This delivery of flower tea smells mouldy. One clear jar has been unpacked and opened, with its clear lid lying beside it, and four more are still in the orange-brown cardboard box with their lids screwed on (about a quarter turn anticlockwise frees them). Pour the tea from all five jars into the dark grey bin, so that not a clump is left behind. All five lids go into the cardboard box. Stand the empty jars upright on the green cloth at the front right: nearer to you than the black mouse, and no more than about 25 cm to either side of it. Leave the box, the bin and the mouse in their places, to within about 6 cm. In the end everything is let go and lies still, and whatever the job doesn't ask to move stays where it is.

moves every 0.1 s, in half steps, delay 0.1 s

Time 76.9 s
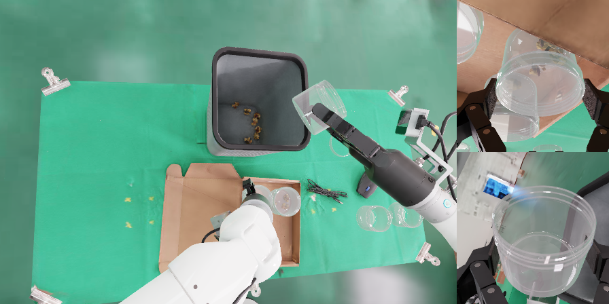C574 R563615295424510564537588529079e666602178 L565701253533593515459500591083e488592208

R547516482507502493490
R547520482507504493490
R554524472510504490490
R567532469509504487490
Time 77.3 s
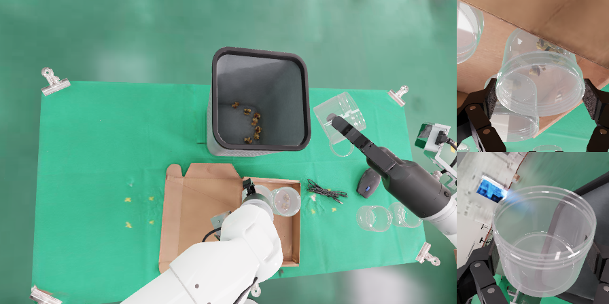C574 R574618291426510567543583535079e670603170 L565701253532594514459500591083e489592208

R544522480506504492490
R542526479506504492490 L498490499
R550532472510504490490 L498478499
R560542467509506487490 L503468502
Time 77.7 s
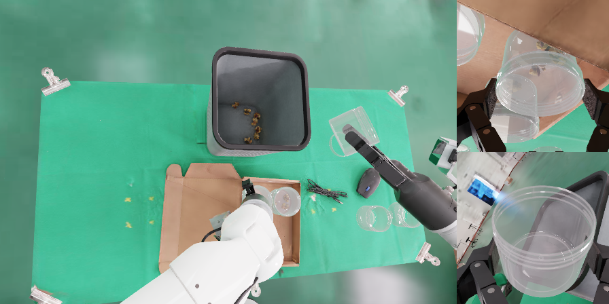C574 R584622286429510569550577540079e672603161 L565700253531594514459501591083e489591208

R541534477504506491490 L504474505
R535534476504504491490 L503468507
R542538469508506489490 L504458505
R553552464509508487490 L505448506
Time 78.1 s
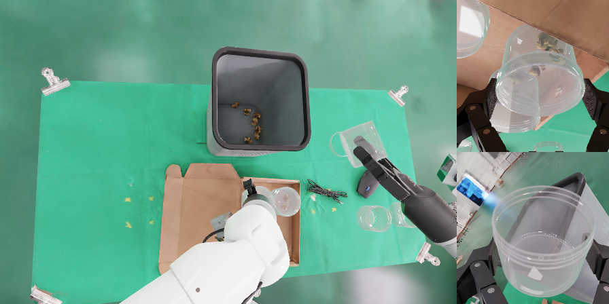C574 R593628281432512573558569543079e674605153 L564696252531594513459501591083e488588209

R531540473505504493490 L505462506
R527542473503506492490 L504454505
R535544468509508487490 L504438505
R541558460508508486490 L506422509
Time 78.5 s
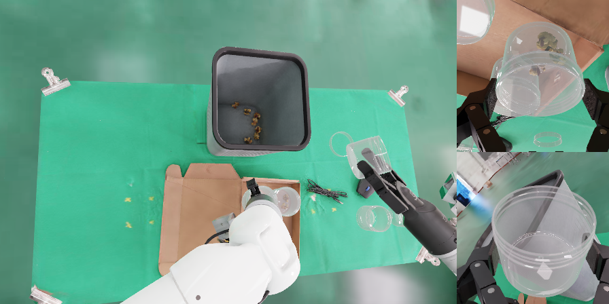C574 R601635276437512577566561545079e673607145 L564688252531594513459501591083e487583210

R527542473502506494490 L506444509
R526542474503506492490 L505474506
R530546468508508486490 L503492502
R536562460506510485490 L504494501
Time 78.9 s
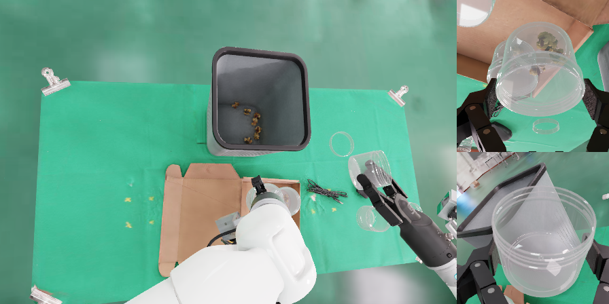C574 R607643270442513580573552544079e671611136 L564680253531594514459500591083e487578210

R522544469501506491490 L503494502
R523544472501506491490 L505494503
R530548468506508485490 L505494503
R535564458504510483490 L505496503
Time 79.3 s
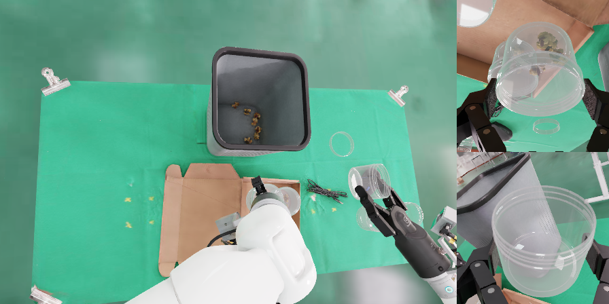C574 R613652265447515583579543543079e667614128 L564680253531594514459500591083e487578210

R521544471501508491490 L505496503
R521542471503508490490 L505496503
R527550465504508483490 L505494503
R530566455503510482490 L505494503e493490500
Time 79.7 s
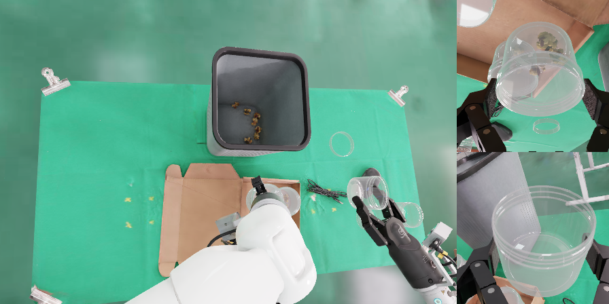C574 R619661259454517587586533539079e662618121 L564679253531594514459500591083e487578210

R519544470500508490490 L503496502
R518542471498508489490 L499496504
R526548467501510481490 L500498503
R529564457501514478490e446520452
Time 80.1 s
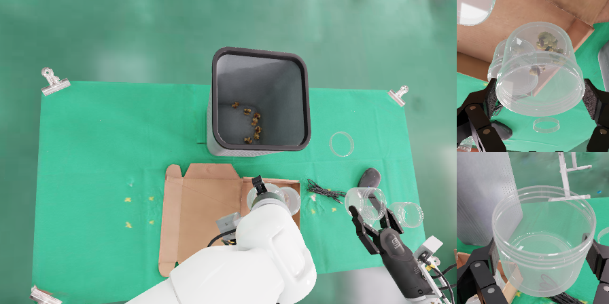C574 R623670253461520590591522535079e656621114 L565679253532594514459500591083e487577210

R517544470498510489490
R515544469497510488490
R520548465496512478490
R519558460494512481490
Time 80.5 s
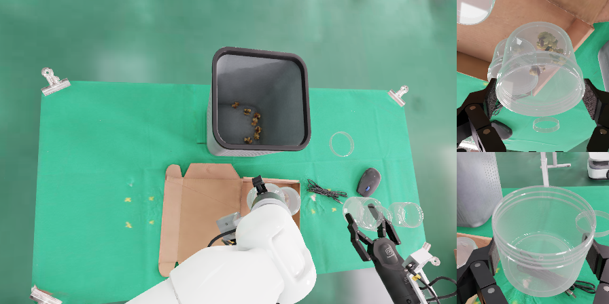C574 R628679247471525592596510528079e648623107 L565679253532594514459500591083e487577210

R514560470495510487490
R512568479495508489490
R507574483496508492490
R504548491499504494490
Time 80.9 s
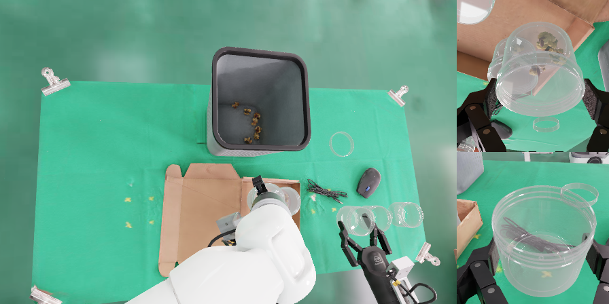C574 R631692241479531593598501521079e640626103 L565679253532594514459500591083e487577210

R498538496
R500534500
R498536499
R500528500
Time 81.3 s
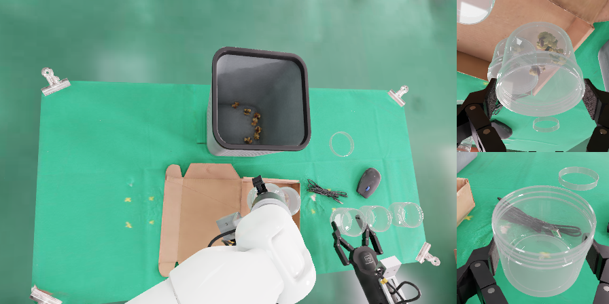C574 R631700241481532593598499520079e636631106 L565679253532594514459500591083e487577210

R500522500
R499518502
R497516500
R498514499e506502509
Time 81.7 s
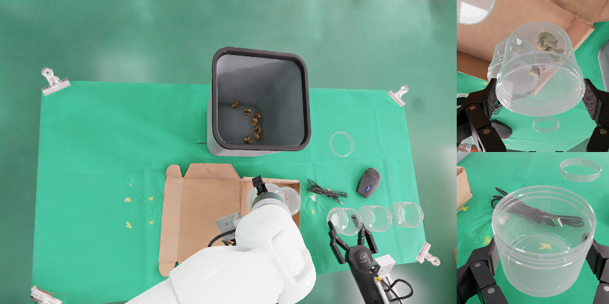C574 R631705241481532593598499520079e634633110 L565679253532594514459500591083e487577210

R498514499e507500507
R501516498
R500510500
R500502500500500500519
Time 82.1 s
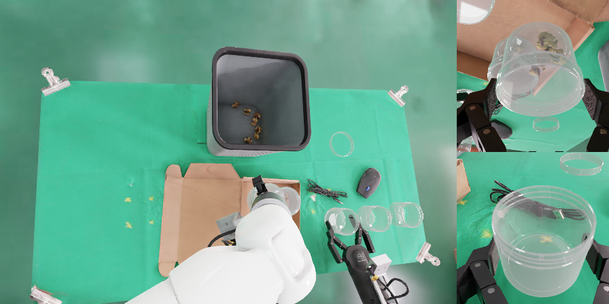C574 R631708241481532593598499520079e635634112 L565679253532594514459500591083e487577210

R498500499500500500519
R498500499500500500516
R500502497500500500506
R500504497
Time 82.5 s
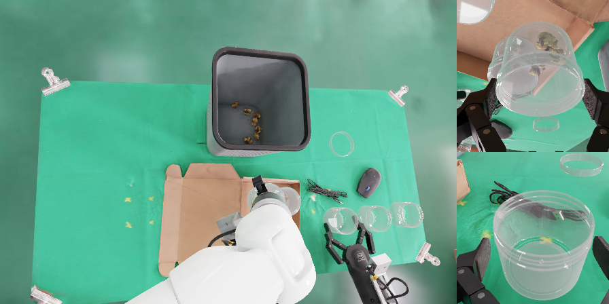C574 R631708241481531593598499520097e635634112 L565679253532594514459500591083e487577210

R500504497
hold
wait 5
R506480477 L504494498502510497490
R510460455 L507488493503518495490
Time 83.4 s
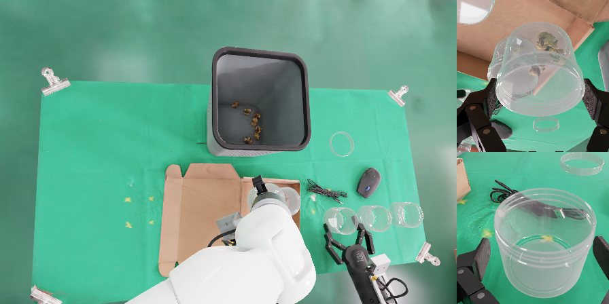C574 R631707240481531593598499520097e635633111 L565679253532594514460500592083e486577210

R513458440 L509486491505518493490
R512450452498496499500 L511488488506520495490
R508440464498492499500 L509488487506520495490
R507436473498488499500 L508488489503520495490
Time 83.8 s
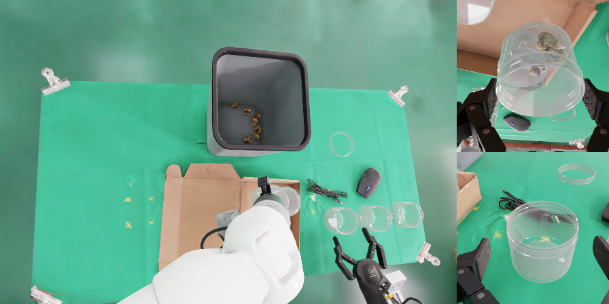C574 R633697232479531593598500522097e639626101 L567676251537592513474497597083e483577209

R499436484497480498500e574436486 L510486490505522493490
R491432496498474496500 L510484490505524493490
R490448503499478494500 L507490490503518495490
R480472503497474493500 L509488491503518495490
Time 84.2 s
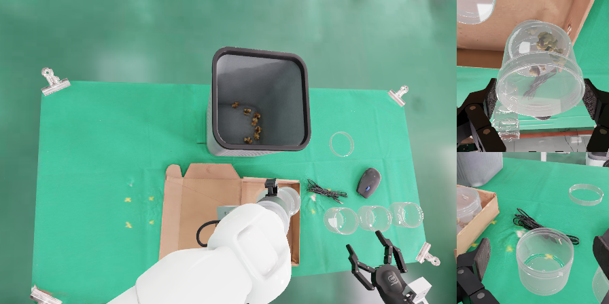C574 R632683230468531589594499534097e651615100 L569673249543590510491494599083e481578209

R468482507495466494500 L512484487507526493490
R461480514497462490500 L512482487507528493490
R460478515498460489500 L510484485507528493490
R456480513497462490500 L513482485506528492490
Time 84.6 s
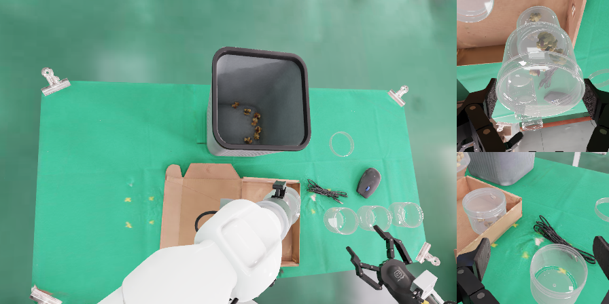C574 R626679231450535579584496554097e664608110 L571670247548587506510488599083e479579208

R458478517497462490500 L514482483506530492490
R454478516498462489500 L513482485507530493490
R457476519501462488500 L518480481507530493490
R455472515500462490500 L518480481506530492490
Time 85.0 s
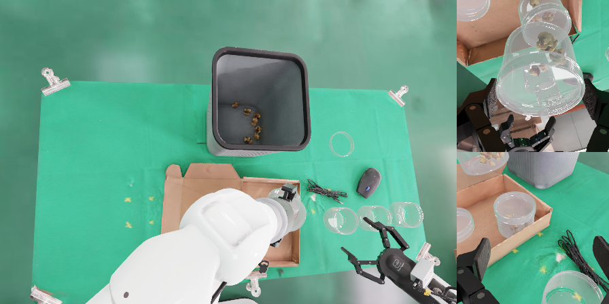C574 R616675233434540563567493574097e673603126 L573666244553585500531480593083e480579208

R457470516499464487500 L517480483506530492490
R456466517500464486500 L519480484506530492490
R456466517500464486500 L521478481507530493490
R456462517502464487500 L517486487502516497490
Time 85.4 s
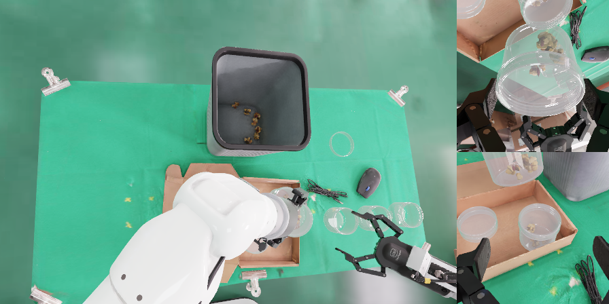C574 R607670235423547544545491589097e677599144 L576662241557582493549473583083e484580209

R454460519503464485500 L508500489498508499490
R456464517504466488500 L504508491
R460466518504472491500 L505504493
R466474513503478492500 L505502493e494492501
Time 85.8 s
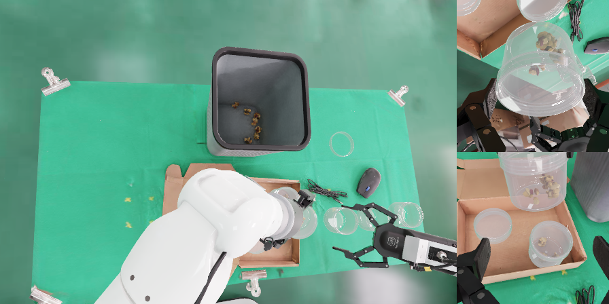C574 R598664237419554525522488597097e674598163 L577661240557582492552472580083e487584210

R480484508502488497500 L502500497e493488500
R485490504501490496500
R487496501499488494500e494476535
R484488506501488496500e494472535
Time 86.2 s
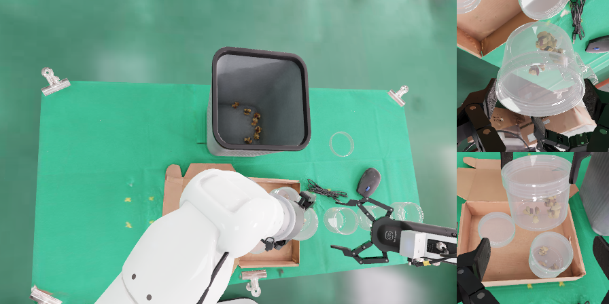C574 R594661238419556517511486598097e671597172 L578661240557582491553472580083e487584210

R489488509501492496500
R487488505501492498500
R489494502500492497500
R489494502501492496500
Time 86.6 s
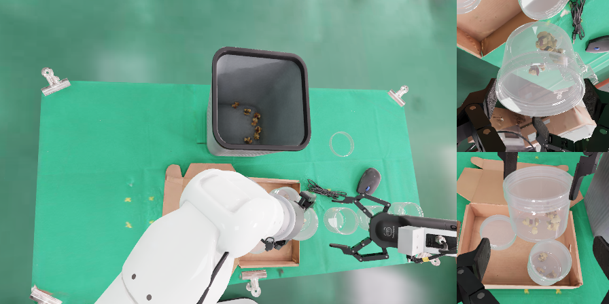C574 R591659239419558512505486599097e669593179 L578661240557582491553472580083e487584210

R490496503501494498500e498480516
Re503482507
R503500502
R505498503
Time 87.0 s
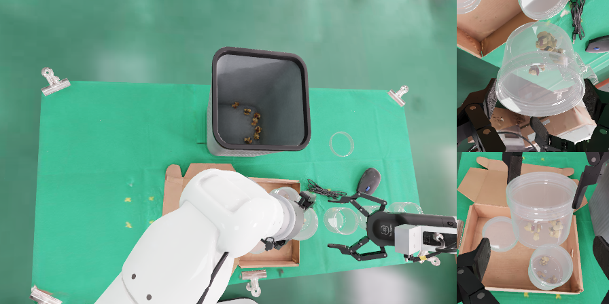C574 R589658239419558509501485599097e668591182 L578661240557582491553472580083e487584210

hold
hold
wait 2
R476518503 L500500500500500500490
R451534507
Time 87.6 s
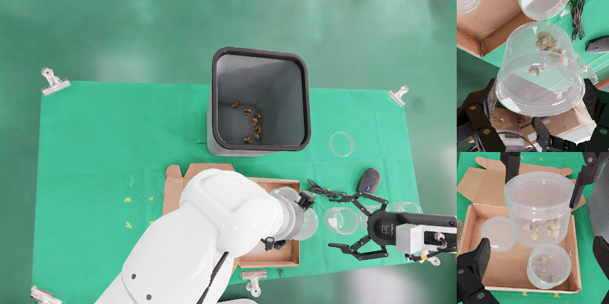C574 R589658240420559510501485599097e668591182 L577661240557582491553472580083e487584210

R444536502
R450534501 Le492486501
R454536502 Le490486500
R461532499 Le490484500
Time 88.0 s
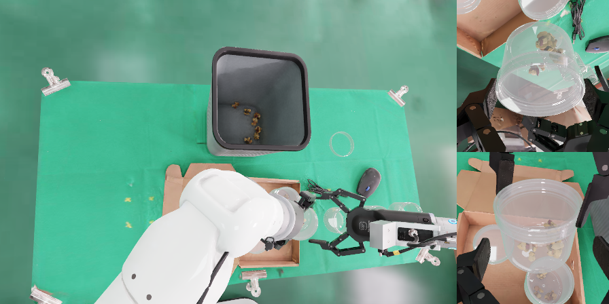C574 R579664241420558510501485599097e667595182 L577661240557582491553472580083e487584210

R468526500e495506504 Le490484500
R484516498498500499465e499498502 L500500500500500500505e492486501
R493502500500500500465 Le493488500
R496496502500500500473 Le493488500
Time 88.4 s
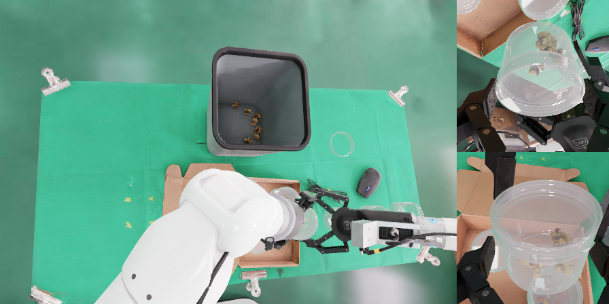C574 R575669241420559509501486599084e665596183 L577661240557582491553472580083e487584210

R497498500500500500484 Le493488500
R497498500500500500484 Le493488500
R498498499500500500484 Le493488500
R500498497496502495490 L500500500504498505514e490478500
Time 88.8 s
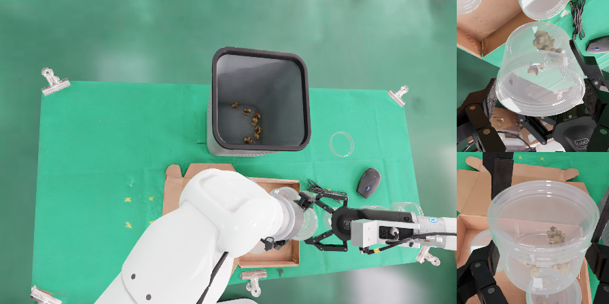C574 R575669241420559510501486599079e666596183 L577661240557582491553472580083e487583210

R502498497493504490490 L500500500507496510500e489468502
R503496500495504487490 L499496504511496513496
R506500502493504485490 L497498505511496515489
R507500500493502485490 L497500500511498515490
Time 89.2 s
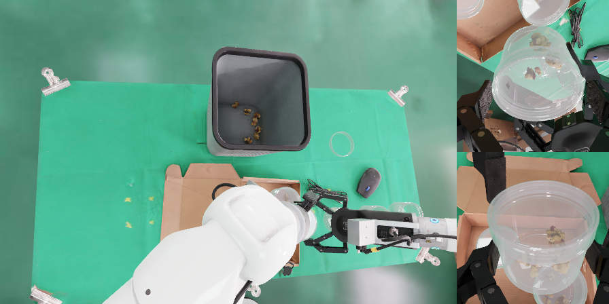C574 R575669240425565508504491600079e666593183 L577661240551586497551473581089e486579210

R506498499493502485490 L503498500511500513500
R500498500497502493490 L504498498507500507483e505468503
L504498498503502502483e499474502
R496498499 L502496497500502500484
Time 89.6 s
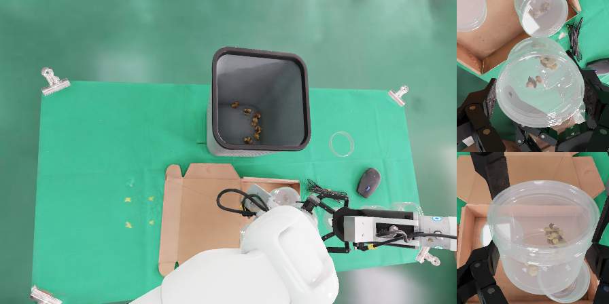C574 R577669240430571507505495600079e666590186 L577661240544590503552472581083e487574211

R497498500 L504496498500502500485
R497498500 L505498496500500500485
L505498496480460498490
L505498496460420498490
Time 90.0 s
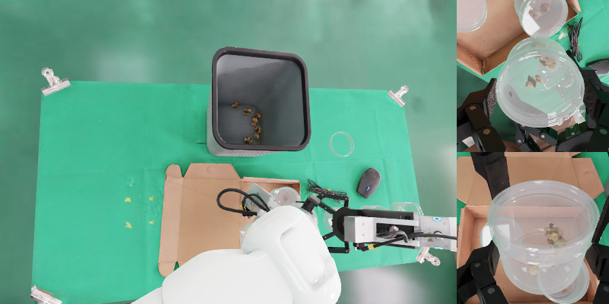C574 R576669240430571507505495600080e666590185 L577661240544590503547475585083e487573211

R497500500 L504498498454410496490
L504496498455410497490
R499502502 L504496498452408498490
R500504500 L503496500454410496490
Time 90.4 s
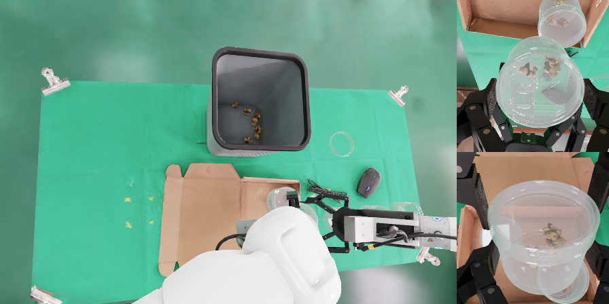C574 R576669240430571508505494600080e666590185 L577661240544590502482507598083e487572211

R501506498 L504498501455410497490
R502508497 L504498498454410499490e500484500
R501506498 L498486499474450499490
R500504497 L492476501496488499490
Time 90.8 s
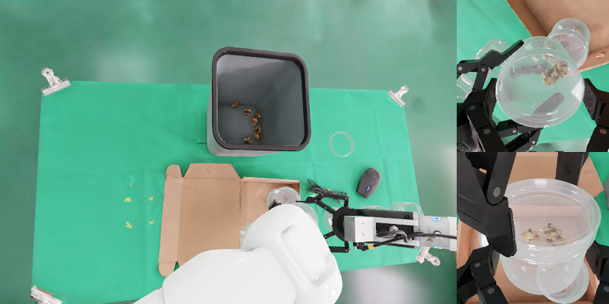C574 R577670240430571508505494600080e666590185 L577661240544590500429535562083e486570211

L483480500
L478486499
L477492498
L481494499
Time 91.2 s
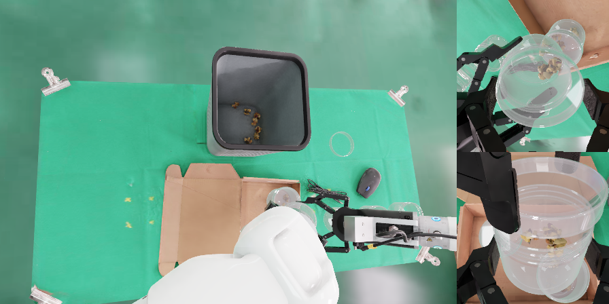C574 R577670240430571508505494600080e666590185 L574658240545589501428535559083e484568210

L484494498
L485494497
L487494498
L488496499e491486496
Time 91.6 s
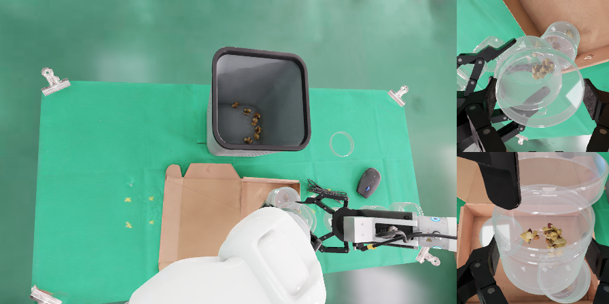C574 R577670240430571507505495600080e666590185 L570657240545589501428535559083e481567209

L494496498e494486498
L496498499
hold
hold
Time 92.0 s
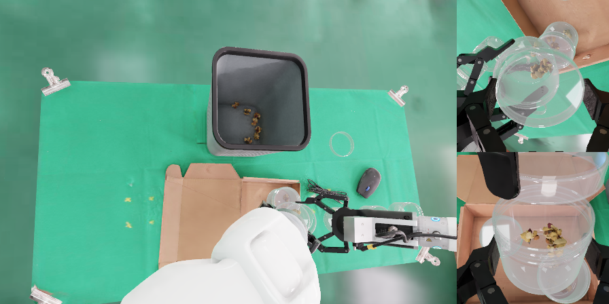C574 R577670240430571507505494600079e666590185 L569656240545589501428535560083e480566209

hold
R519484501 L500500497516536502490
R536468501 L498500499535572503490
R552456517497510508490 L503500500536576501490
R556454525495518514490 L504502498534568500490
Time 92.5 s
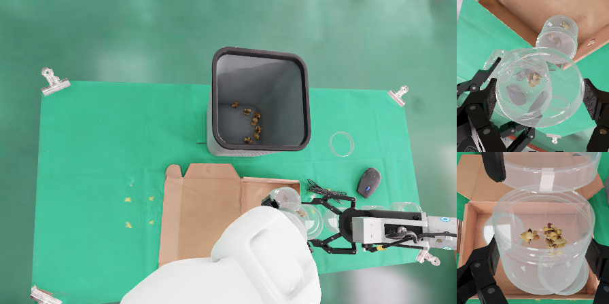C574 R581666240429570507506495600079e667589184 L569656240544590501452522585083e480566209

R551466522495516511490 L504502498524550500490
R532464520493516513490 L499530502515522503490
R517454527494518515490 L494558508508500506490
R512448531496518517490 L490574503507498507490
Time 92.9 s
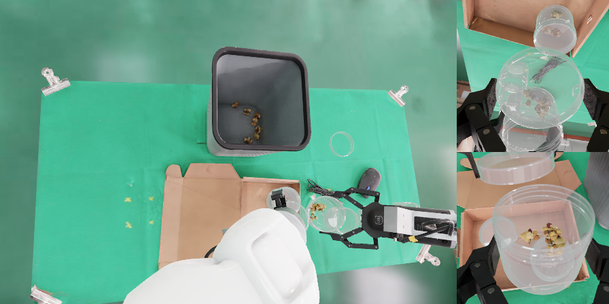C574 R589659245424564513518501598079e669587182 L569659241543590504477507597083e480569209

R494438533494518518490 L490576503505498506490
R491444533494518515490 L493574507507496507490
R484440536497518515490e511484488 L491572506507496507490
R478442534497516515490e512484487 L496568502505500506490
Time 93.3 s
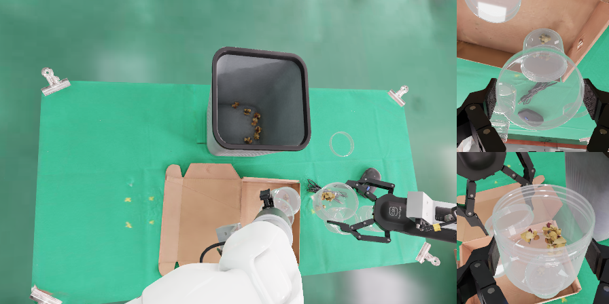C574 R587647251419555521530508595079e670586181 L567674243538592510474501597083e480576209

R476442534496516517490 L497568500504500505490
R472442536496516517490 L497568500503500507490
R467446536495516514490 L501558498
R463450538495516514490 L504548498502500501490
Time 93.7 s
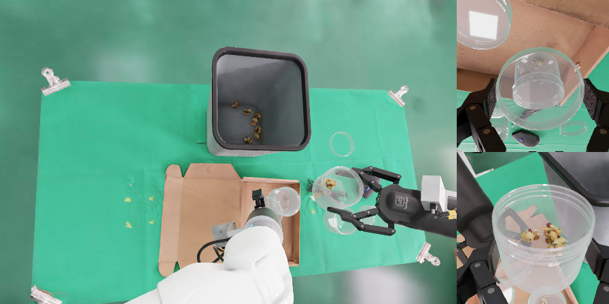C574 R581636258416547528539516591079e672585179 L565687245534593513473496596083e482582208

R463450538497516515490 L502544497
R463458542497516515490 L502540494
R459462544497514515490 L500538497
R456464545497514515490 L500536500
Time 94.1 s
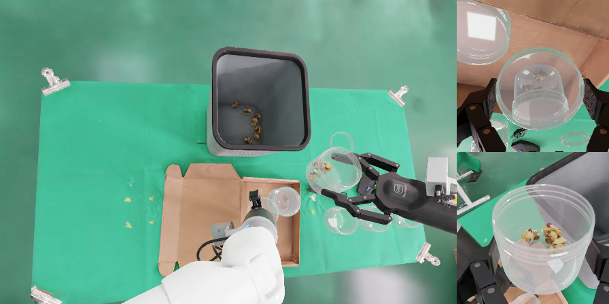C574 R573626267415539537547523585079e672585178 L565695245534593514473496596083e482587208

R451468544497512515490 L500532503
R451474548498512516490 L503530510
R451478548498514516490 L502528514
R449482547497514515490 L504526515
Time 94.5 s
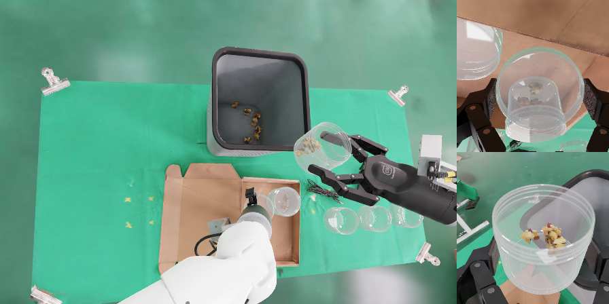C574 R563620277415530544552531579079e670588181 L565701247534593514473495596083e484591207

R450486550497512515490 L502524518
R448488552497510515490 L505522521
R447492550497510515490 L507524515
R448492552497512515490 L508528506
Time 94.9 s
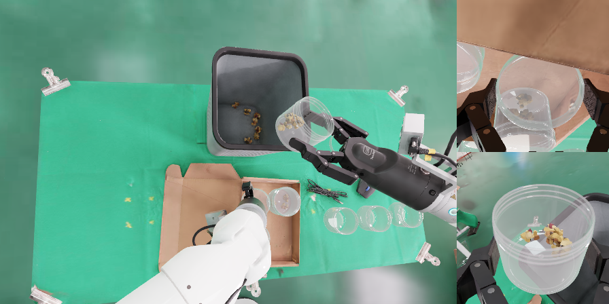C574 R553616287417522551555538574079e665593185 L564706251533593514473495596083e486593207

R450494550497512515490 L507532500
R445492549500510514490 L507520497
R446492552500510514490 L506508495
R447494553498510516490 L504500498
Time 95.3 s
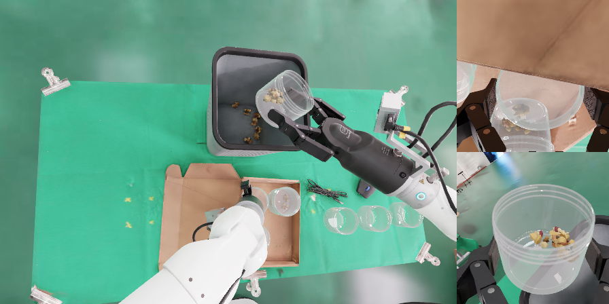C574 R543614298419514558557546568079e658599191 L565710252534593514473496596083e488596206

R469496530462510536490 L504500498500500500514
R485500507424510559490 L504500498500500500510
R502498504413510563490 L504500498500500500507
R508496506416510563490
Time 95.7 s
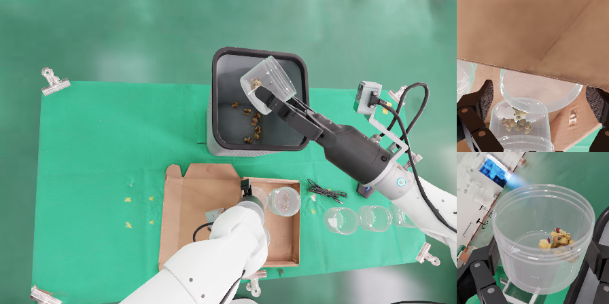C574 R537614302420510559540582540079e652601194 L565710252534593514473496596092e488596206

R507498505416510563490 L504482498
R503500502414510562490 L504462498
R505496503415510564490 L500442503
R507494505416512563490e503488502 L498434506
